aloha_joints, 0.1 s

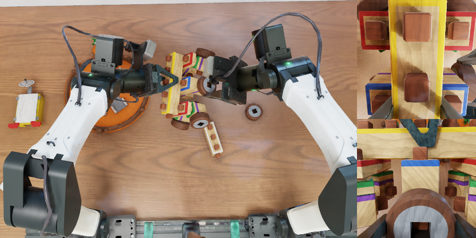R joints 15 95 74 -42 -43 -63, 343 -47 205, 16 74 -65, 99 -10 13, 51. L joints -13 96 65 -23 52 -25, 361 50 194, 22 -83 -51, -19 -55 82, 31. Camera 23 33 887, 32 0 -95, -1 -100 0
[-0.219, 1.668, 1.136, -0.397, 0.903, -0.443, 0.34, 0.258, 1.660, 1.290, -0.726, -0.755, -1.091, 0.57]

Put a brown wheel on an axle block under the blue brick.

[-0.219, 1.669, 1.136, -0.399, 0.903, -0.443, 0.00, 0.258, 1.660, 1.290, -0.726, -0.755, -1.092, 0.18]
